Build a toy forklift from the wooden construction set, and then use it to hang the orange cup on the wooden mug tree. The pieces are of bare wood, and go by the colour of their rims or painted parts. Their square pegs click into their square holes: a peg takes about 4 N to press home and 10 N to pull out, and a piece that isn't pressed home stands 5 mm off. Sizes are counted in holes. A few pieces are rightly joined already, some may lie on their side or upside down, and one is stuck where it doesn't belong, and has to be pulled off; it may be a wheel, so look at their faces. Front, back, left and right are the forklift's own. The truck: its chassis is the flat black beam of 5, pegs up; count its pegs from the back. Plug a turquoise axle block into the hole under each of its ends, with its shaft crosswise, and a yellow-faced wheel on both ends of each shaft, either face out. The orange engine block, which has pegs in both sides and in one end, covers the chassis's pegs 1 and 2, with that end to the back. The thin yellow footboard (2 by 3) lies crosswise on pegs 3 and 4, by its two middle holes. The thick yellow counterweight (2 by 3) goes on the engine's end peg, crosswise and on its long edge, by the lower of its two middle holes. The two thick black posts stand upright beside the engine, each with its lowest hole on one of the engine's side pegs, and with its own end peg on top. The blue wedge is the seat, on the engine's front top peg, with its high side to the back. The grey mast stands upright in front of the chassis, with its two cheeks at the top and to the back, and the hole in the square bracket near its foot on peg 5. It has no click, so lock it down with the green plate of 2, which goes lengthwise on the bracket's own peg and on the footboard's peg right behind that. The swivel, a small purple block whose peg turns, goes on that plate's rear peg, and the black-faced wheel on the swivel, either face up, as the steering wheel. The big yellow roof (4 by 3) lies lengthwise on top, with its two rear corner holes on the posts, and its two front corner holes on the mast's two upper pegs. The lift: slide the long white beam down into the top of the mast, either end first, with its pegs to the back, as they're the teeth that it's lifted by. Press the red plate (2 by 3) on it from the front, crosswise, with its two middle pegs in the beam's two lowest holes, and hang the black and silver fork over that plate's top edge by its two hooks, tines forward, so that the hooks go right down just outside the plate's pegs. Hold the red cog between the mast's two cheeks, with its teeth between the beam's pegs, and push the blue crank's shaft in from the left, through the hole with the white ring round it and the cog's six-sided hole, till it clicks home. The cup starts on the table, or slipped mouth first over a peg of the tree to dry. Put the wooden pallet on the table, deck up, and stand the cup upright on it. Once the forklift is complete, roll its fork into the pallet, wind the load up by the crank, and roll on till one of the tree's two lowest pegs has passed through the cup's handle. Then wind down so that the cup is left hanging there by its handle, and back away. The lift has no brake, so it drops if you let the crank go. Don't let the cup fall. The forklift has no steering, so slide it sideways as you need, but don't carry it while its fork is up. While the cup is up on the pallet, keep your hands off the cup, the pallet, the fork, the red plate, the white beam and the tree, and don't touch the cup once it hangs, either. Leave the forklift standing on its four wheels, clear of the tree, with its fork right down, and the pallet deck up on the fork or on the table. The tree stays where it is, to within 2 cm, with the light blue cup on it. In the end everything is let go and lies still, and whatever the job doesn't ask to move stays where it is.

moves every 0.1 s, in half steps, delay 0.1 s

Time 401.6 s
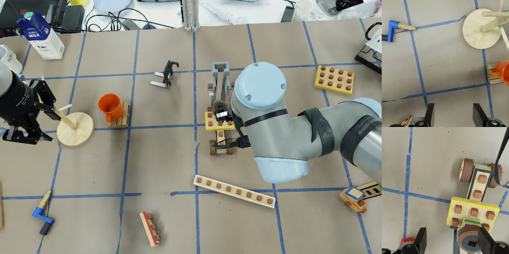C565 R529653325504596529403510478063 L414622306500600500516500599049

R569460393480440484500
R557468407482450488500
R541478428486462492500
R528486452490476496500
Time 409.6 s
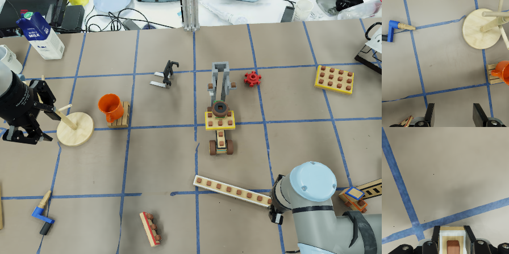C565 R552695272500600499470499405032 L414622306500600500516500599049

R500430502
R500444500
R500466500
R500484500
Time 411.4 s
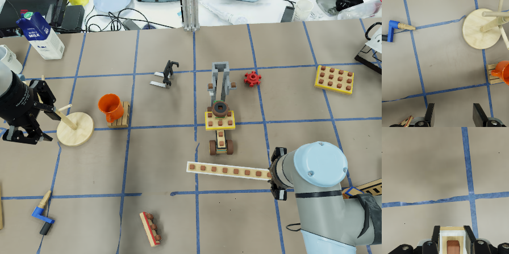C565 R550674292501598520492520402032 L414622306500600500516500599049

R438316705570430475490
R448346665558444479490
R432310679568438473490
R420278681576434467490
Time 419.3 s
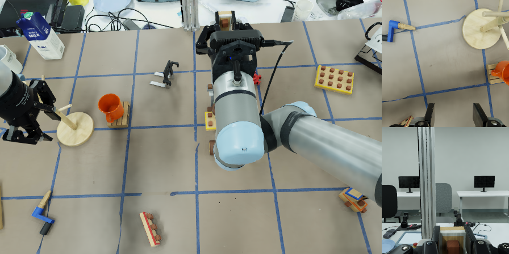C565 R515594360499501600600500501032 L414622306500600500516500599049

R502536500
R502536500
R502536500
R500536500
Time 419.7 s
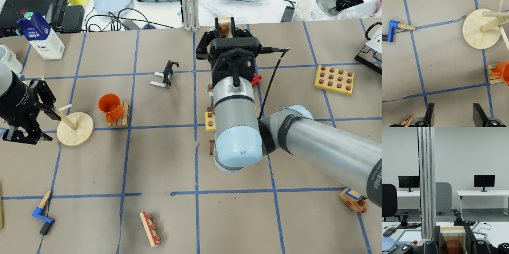C565 R515598360499501600600500501032 L414622306500600500516500599049

R500536500
R500534500
R500534500
R502534500
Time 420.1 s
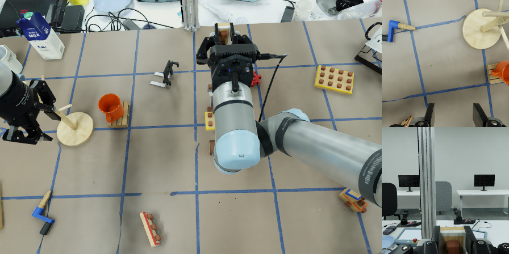C565 R515602360499501600600500501032 L414622306500600500516500599049

R502536500
R502536500
R502536500
R502536500
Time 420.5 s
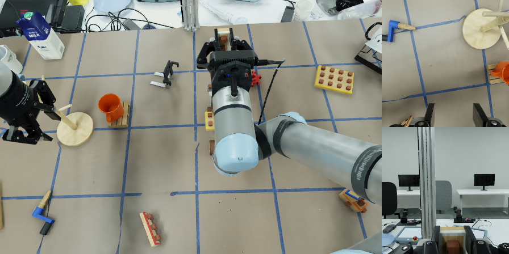C565 R515606360499501600600500501032 L414622306500600500516500599049

R500536500
R500536500
R500534500
R500534500
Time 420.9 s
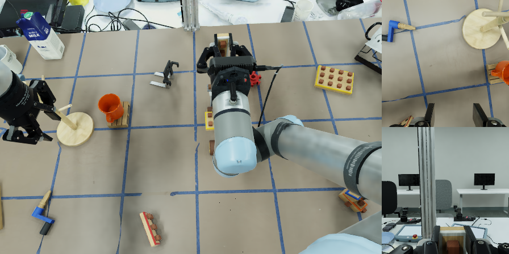C565 R515610360499501600600500501032 L414622306500600500516500599049

R502534500
R502534500
R502536500
R502536500
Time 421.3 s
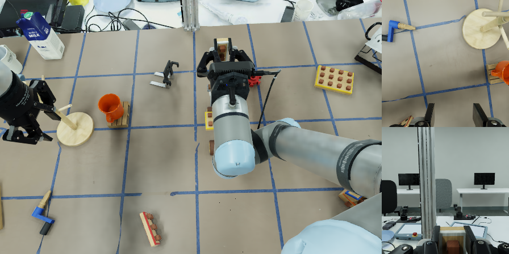C565 R515613360499501600600500501032 L414622306500600500516500599049

R502536500
R502536500
R500536500
R500534500
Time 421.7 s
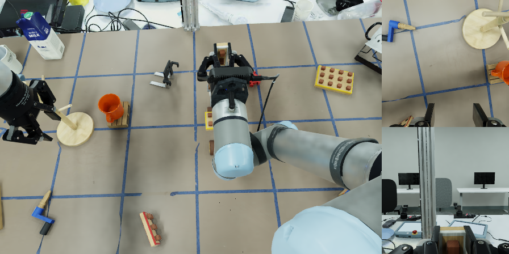C565 R515617360499501600600500501032 L414622306500600500516500599049

R500534500
R502534500
R502534500
R502534500
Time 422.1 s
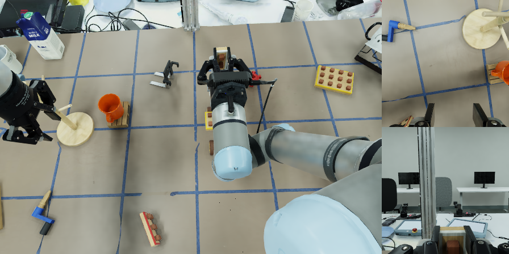C565 R515621360499501600600500501032 L414622306500600500516500599049

R502532500
R502530500
R502526500
R500524500
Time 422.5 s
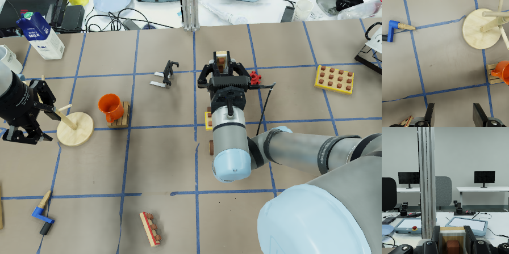C565 R515625360499501600600500501032 L414622306500600500516500599049

R500522500
R500520500
R500518500
R502516500
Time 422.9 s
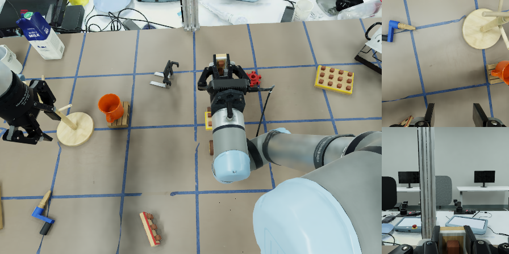C565 R515628360499501600600500501032 L414622306500600500516500599049

R502514500
R502514500
R502512500
R500512500
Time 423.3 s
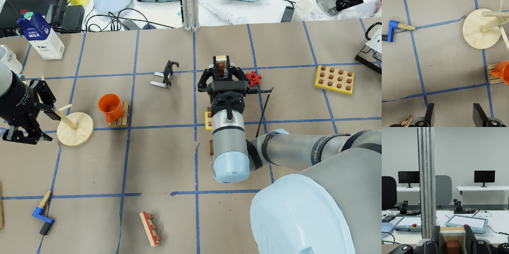C565 R515629360499501600600500501032 L414622306500600500516500599049

R500510500
R500510500
R500508500
R502508500
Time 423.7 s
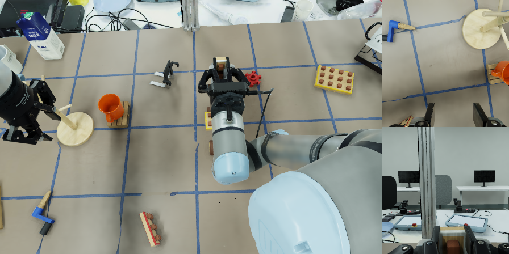C565 R515630360499501600600500501032 L414622306500600500516500599049

R502508500
R502508500
R502508500
R500508500
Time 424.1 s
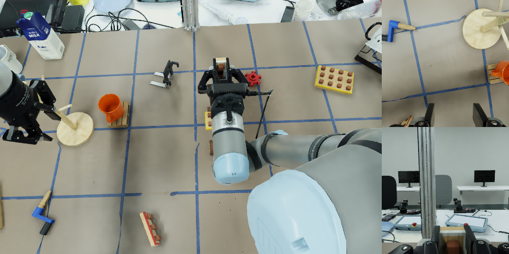C565 R515631360499501600600500501032 L414622306500600500516500599049

R500508500
R500510500
R500508500
R500508500
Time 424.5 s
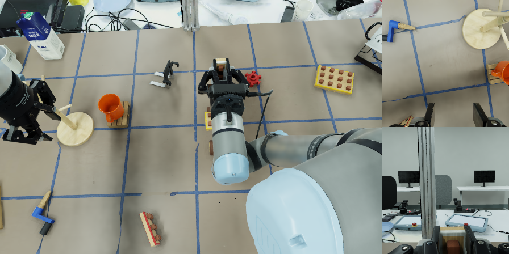C565 R515631360499500600600500501032 L414622306500600500516500599049

R500508500
R500508500
R500508500
R500508500
R500508500
R500508500
R500508500
R500508500498500498514
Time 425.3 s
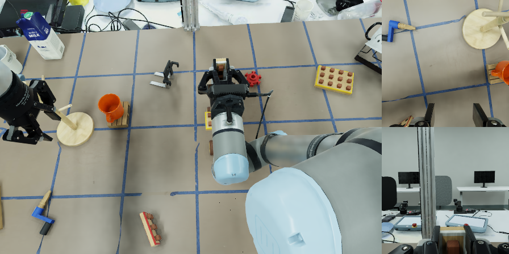C565 R515631360499500600600501501032 L414622306500600500516500599049

R500508500498500498512
R500508500498500498512
R500508500498500498512
R502508500498500498512
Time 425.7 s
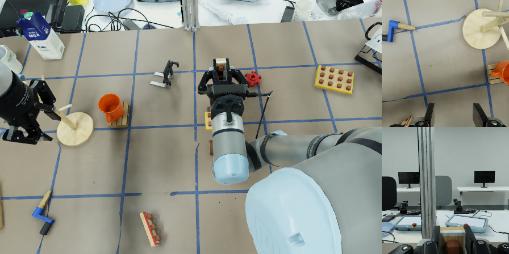C565 R515632360499500600600500501038 L414622306500600500516500599049

R502504500
hold
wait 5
R498450500
R498402500502500502500
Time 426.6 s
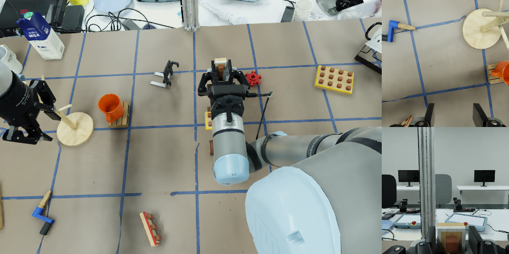C565 R516633360499501600600499501043 L414622306500600500516500599049

R498402500
R498418498
R498448498
R498470498
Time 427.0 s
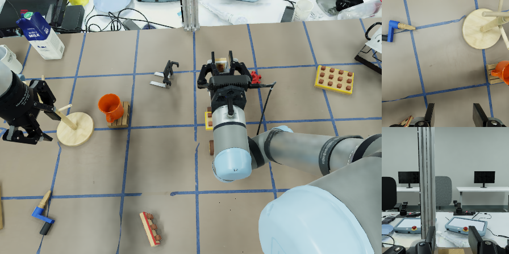C565 R516623360499501600600500501043 L414622306500600500516500599049

R500484498
R500496500
hold
R500508500
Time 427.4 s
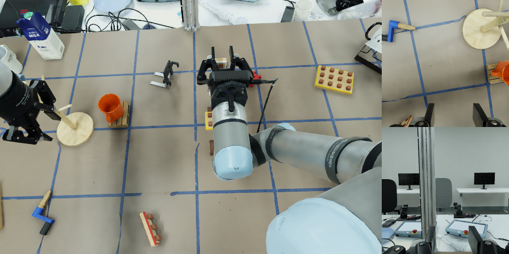C565 R515619360499500600600500501043 L414622306500600500516500599049

R500510500
R500510500
R500510500
R500508500
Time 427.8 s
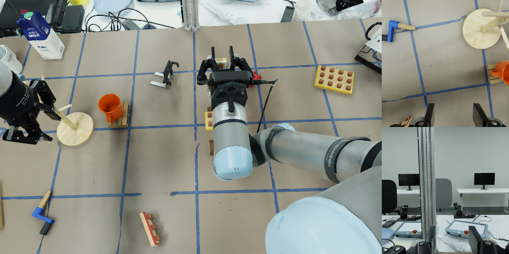C565 R515620360499500600600501501043 L414622306500600500516500599049

R500504500
hold
hold
hold
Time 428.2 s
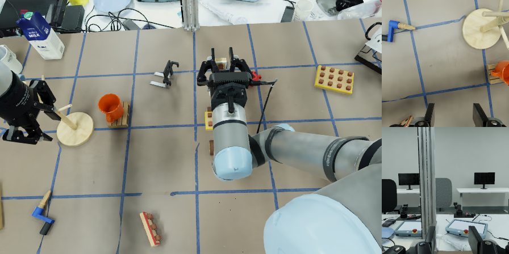C565 R515621360499500600600500501043 L414622306500600500516500599049

hold
L492508498
L472526494498502500500
L440556487496504498500
L406588473492508496500
L374620453490510492500
L351648432490514490500
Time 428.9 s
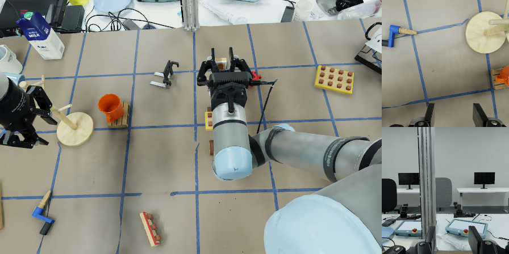C565 R515621360499500600600500501043 L408627305501600498518502598049

L341670408490514486500
L377636421492512488500
L383644403494512486500
L393648387496512484500
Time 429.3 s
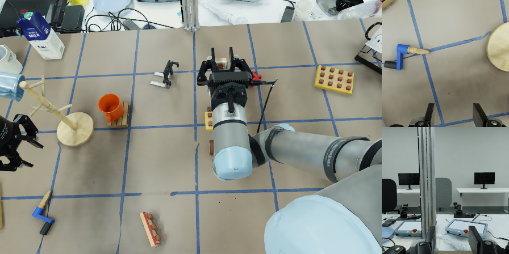C565 R515620360499500600600500501043 L390645296505600494523505597049

L399660369496514480500
L413664357498514478500
L433656357502514478500
L455636366504512480500
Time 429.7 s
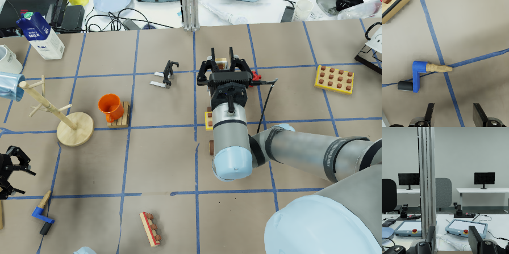C565 R515620360499500600600500501043 L377664282512599491529505596049

L473612388504510484500
L485582416504508488500
L493552446504504492500
L498530470502502496500
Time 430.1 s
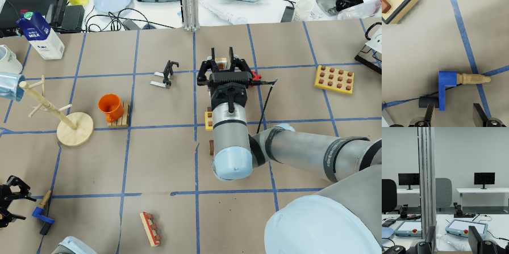C565 R515620360499500600600500501043 L373678268519598492533501594049

L500514484
L500506492
L500504496
hold
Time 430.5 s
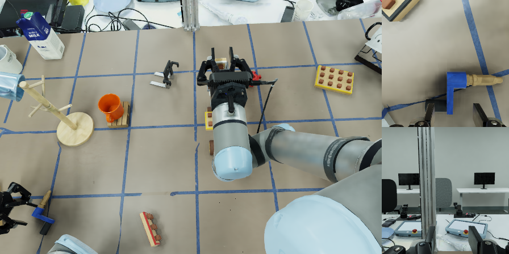C565 R515620360499500600600500501043 L373681265520598492534500594049

hold
hold
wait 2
L502506500500500500479
L504514498500500500479
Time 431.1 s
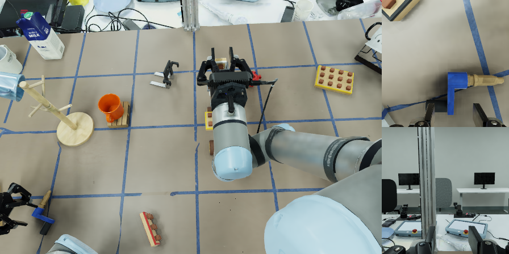C565 R515620360499500600600500501043 L373681265520598492534500594049

L506522496500500498479
L508526496
L508526496500500498486
L508526496
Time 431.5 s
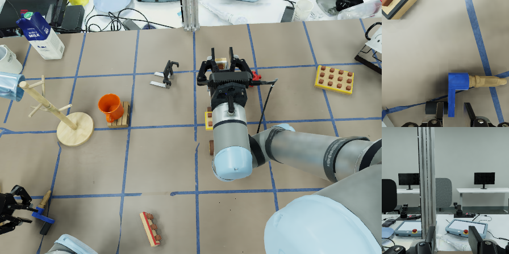C565 R515620360499500600600500501043 L373683264521598492534500594028

L506524496
L506522498
L504520498
L504518498
